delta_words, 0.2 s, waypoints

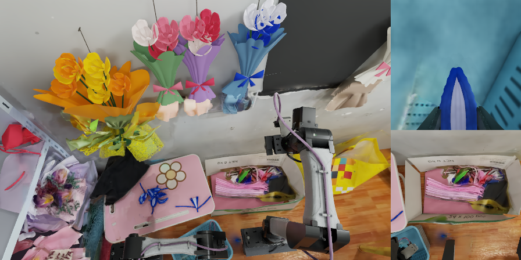R 299 684 396, -4 90 44, 100 0 8, 90. L 19 1367 79, 3 100 0, 72 -3 -69, 26. Camera 1455, -2 82 57, 100 3 0

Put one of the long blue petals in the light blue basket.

R right 0 L left 16 down 21 away 3 tipleft 2 close 26
